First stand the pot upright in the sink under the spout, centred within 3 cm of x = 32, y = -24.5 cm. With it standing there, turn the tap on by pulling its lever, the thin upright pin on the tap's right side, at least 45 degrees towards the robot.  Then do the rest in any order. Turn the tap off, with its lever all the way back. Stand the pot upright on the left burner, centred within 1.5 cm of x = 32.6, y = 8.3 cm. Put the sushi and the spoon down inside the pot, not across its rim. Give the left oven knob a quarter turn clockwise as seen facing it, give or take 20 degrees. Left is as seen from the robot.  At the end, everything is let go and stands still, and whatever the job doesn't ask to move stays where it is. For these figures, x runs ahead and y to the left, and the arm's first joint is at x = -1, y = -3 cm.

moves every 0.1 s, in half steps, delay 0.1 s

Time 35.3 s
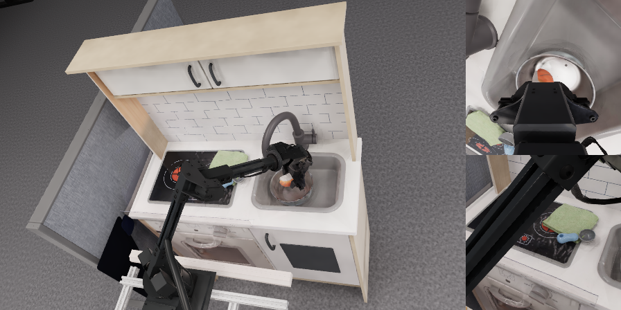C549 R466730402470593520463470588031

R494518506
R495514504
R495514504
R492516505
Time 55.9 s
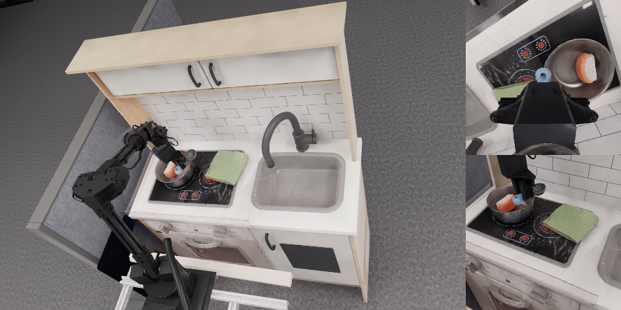C549 R393703415506600497579493439018

R440522522497470498490
R452518518497478498490
R476530504497488498490
R493540496
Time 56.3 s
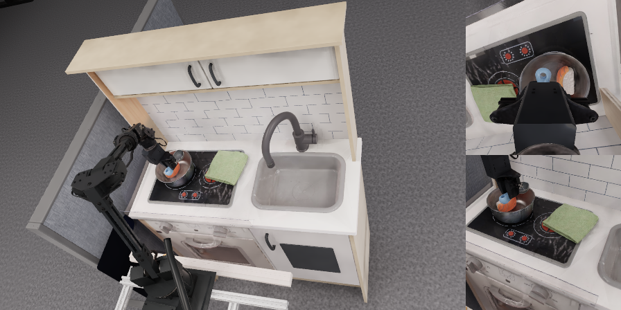C549 R386708418508600496585491449018

R499540495
R499528495
R500524496
R501524498497500501490
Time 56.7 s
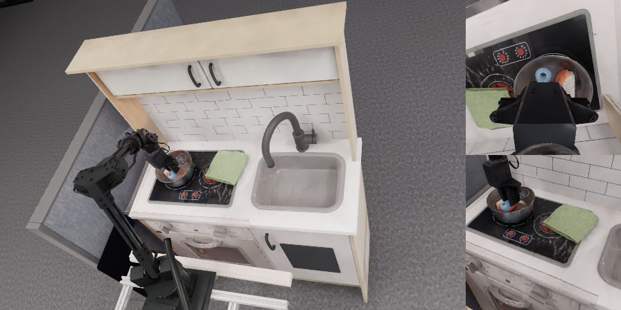C549 R386712417508600497586492449018

R501522498
R501518498
R501518498
R501518498500502500490
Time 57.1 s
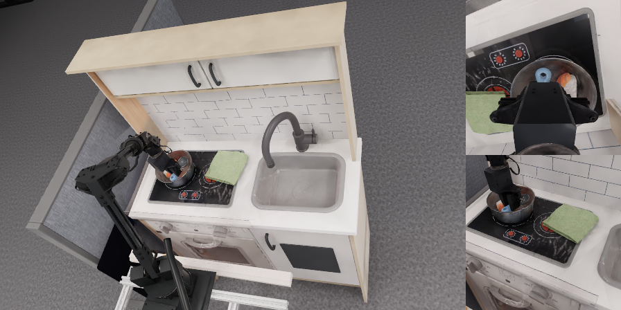C549 R386716417508600496586491450018

R499518497
R501512498
R501508498
hold
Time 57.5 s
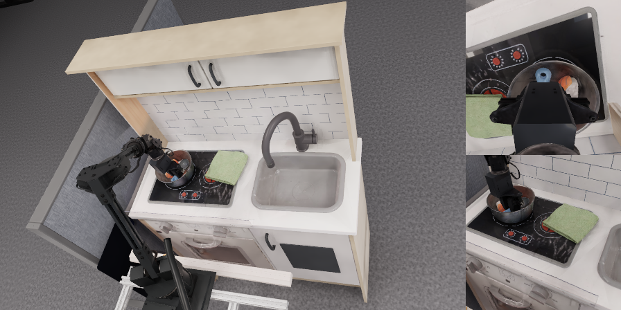C549 R386718417507600496586491450018

hold
hold
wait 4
R500500500500500500514
R500500500500500500509
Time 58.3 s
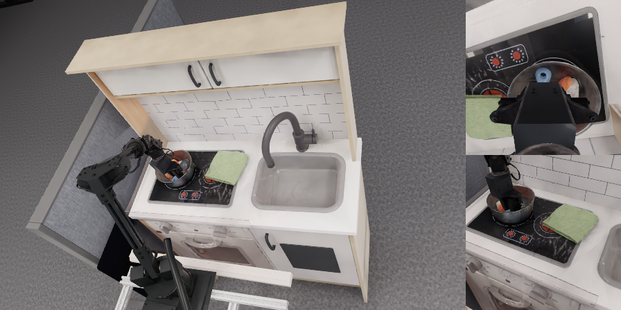C549 R386718417508600495586491450023

R491456506502498501506
R481412512503498502500
R471422482501494494500
R463438464505492489500
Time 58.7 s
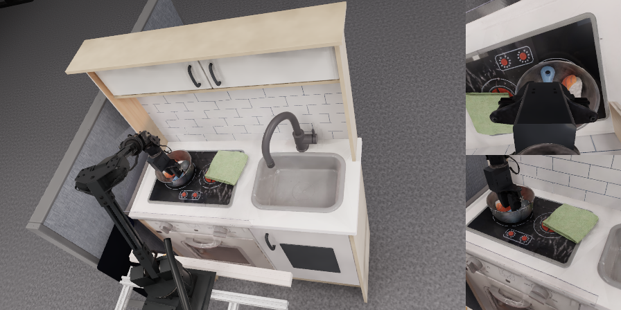C549 R386709417509599495586490450027

R464462459500492488500
R462480451499490486510
R460488443499488483510
R451492438499484483505
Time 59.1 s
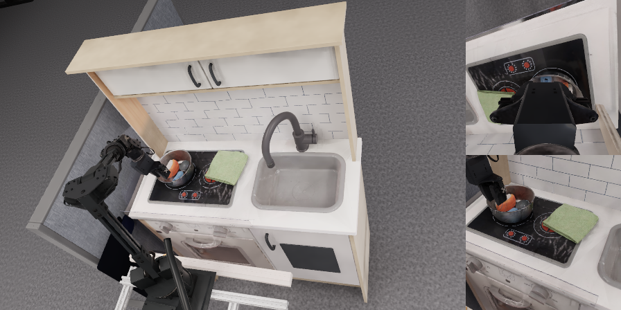C549 R378706406522598496587479455035

R450492439499484483507
R452492436499486483506
R453492439501486482500
R454496437500484481507
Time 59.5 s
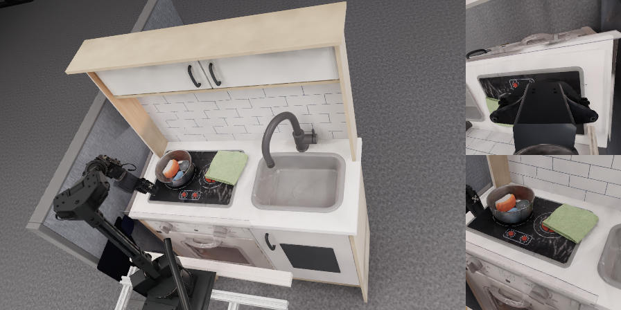C549 R369706394534594498586468461042

R455502435499482478506
R457504439497484477500
R463520442498482476505
R468538445498480473505
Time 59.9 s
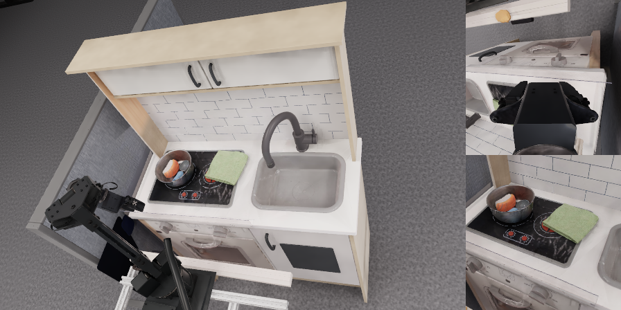C549 R362706385545589502585459466048

R480532460495484478500
R492542479496486479500
R500558488499486478500
R503564488498486480500
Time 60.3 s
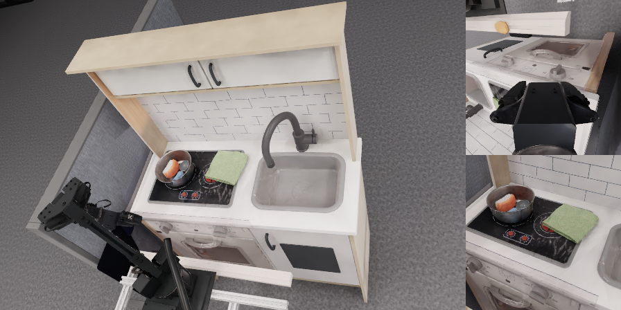C549 R360716380558581506580445475050

R503566495500486481500
R505570503500486481500
R506570506500488481500
R512560503499488474500
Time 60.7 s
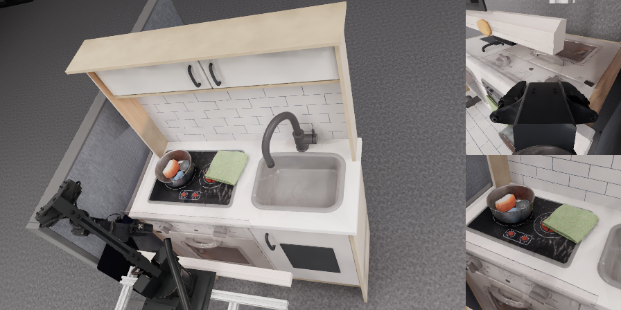C549 R363731380570571512572432482050

R514550504500488472500
R510534499500492477500
R511522502501490475500
R514516508503486469500
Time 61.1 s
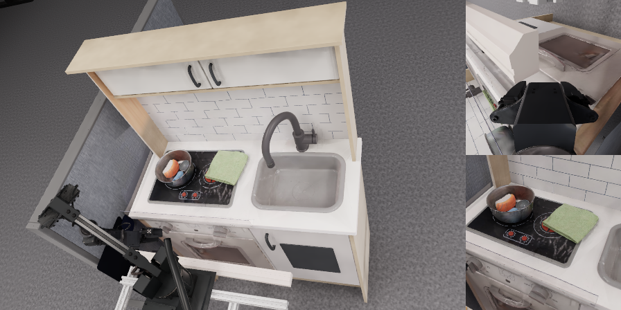C549 R365738380578560517563423486050

R508510502502492478500
R506504506501496487500
R505498515503494490500
R507498516502496489500
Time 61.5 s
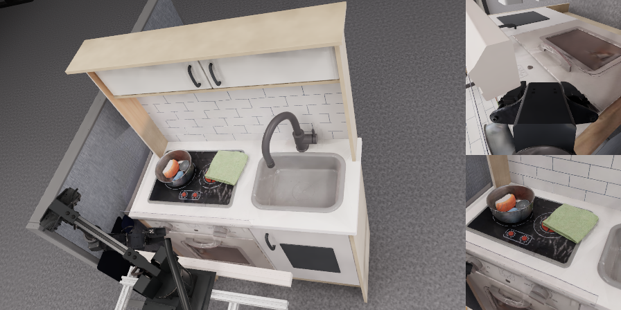C549 R367739382583551522554416490050

R506498513502498489500
R505500515503496490500
R507498516502496489500
R504498512501498491500
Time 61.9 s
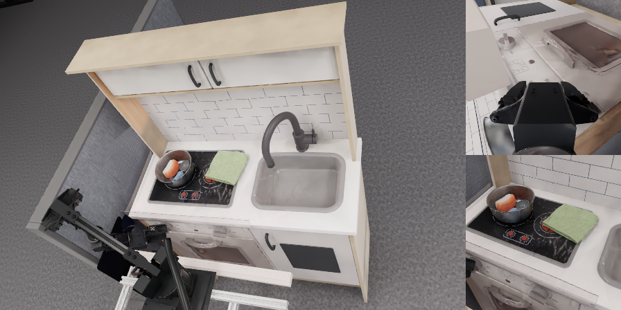C549 R368740384585546525549413490050

R503498507
R501498503
R499496502
R499496502
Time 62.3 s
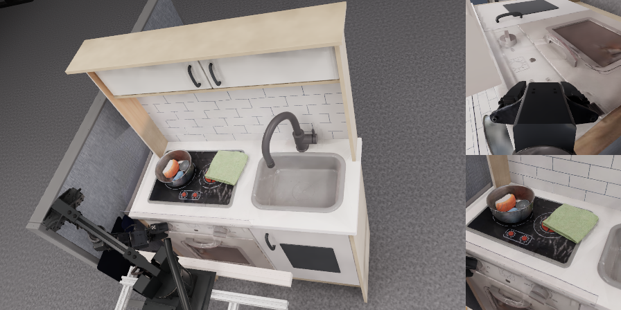C549 R368740385586544526548413490050

R499496502
R498496503
hold
hold
hold
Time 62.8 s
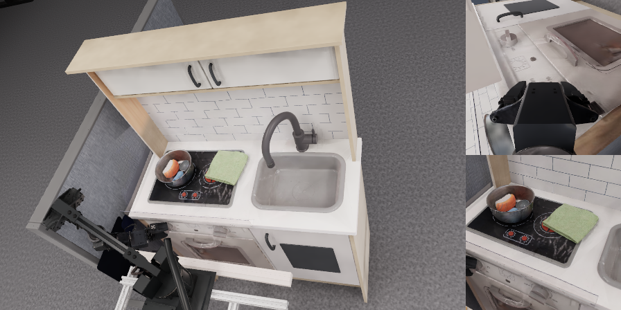C549 R368739385586544526547412490050

hold
R502502501
R502504504502500501500
R501504503502500501460
R500502500499500502460
R500502500501500503460
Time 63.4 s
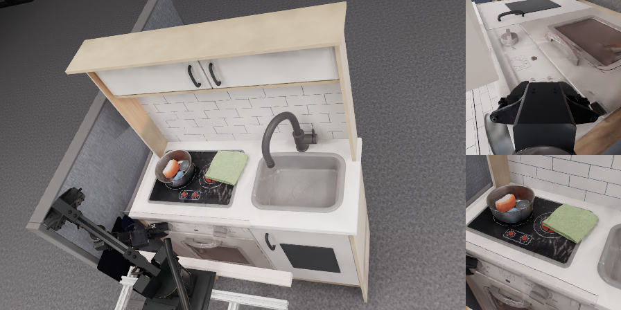C549 R369739386587543526546412490042

R500502500501500503460
R500502500499500502460
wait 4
R501500498504500516490
R502498497507500530490
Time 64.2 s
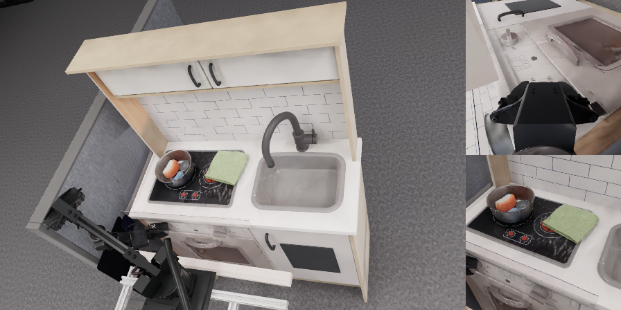C549 R369740386584548527552415488042

R498502499508500540490
R495500501509500538490
R496500500509500538490
R497500501509500538490
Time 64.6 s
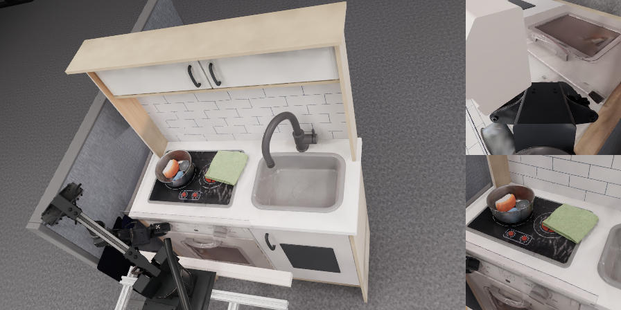C549 R369740386570565530571431483042

R495500501509500538490
R495498501508500537490
R497498501508500537490
R497500501509500538490
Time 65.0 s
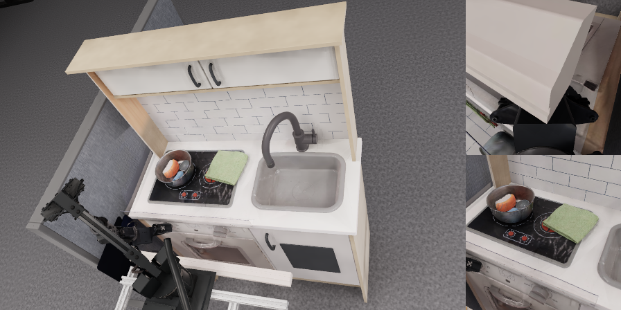C549 R368740386551579535586453480042

R496500500508500537490
R497498501509500536490
R497498501509500536490
R498500499507500535490
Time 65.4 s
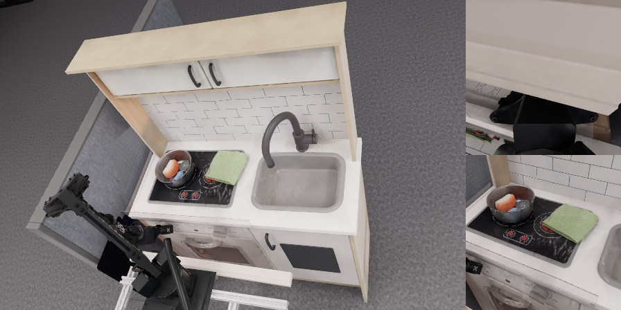C549 R368741386526587542596483477042

R499500497507500535490
R500498500507500535490
R501500498507500535490
R501500498508498533490
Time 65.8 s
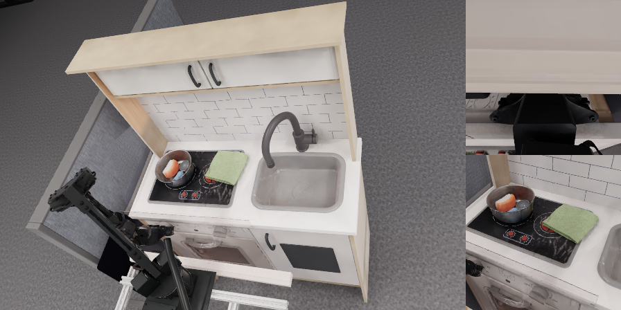C549 R368741386504588546597508477042

R503500499507500530490
R503502499508502533490
R503502499510502534490
R504502500510502534490
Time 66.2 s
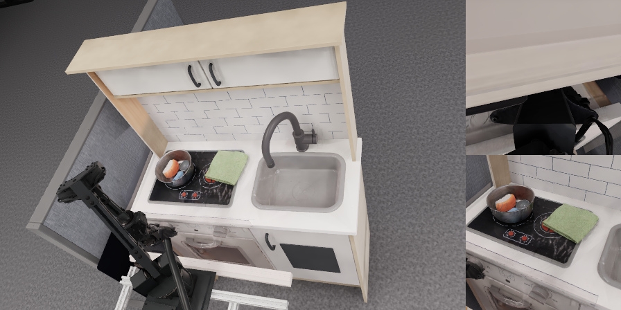C549 R367741386479583552591536478042

R504502500505500519490
R504502500
hold
hold
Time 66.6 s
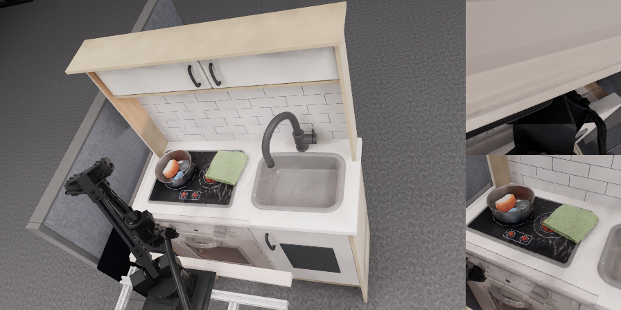C549 R367741386475581553588542479042

R500500500500500500514
R500500500500500500511
R500500500502500501509
hold
hold
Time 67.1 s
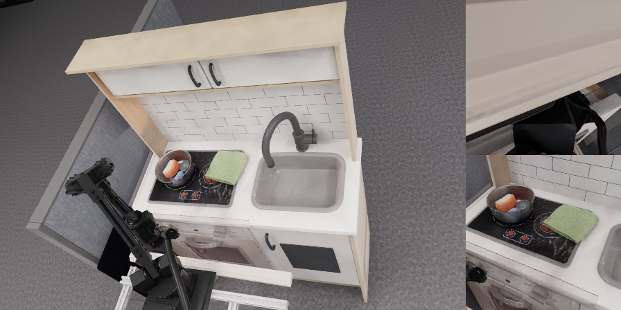C549 R367741386475581553589541479051

hold
hold
R503478490
R507458476
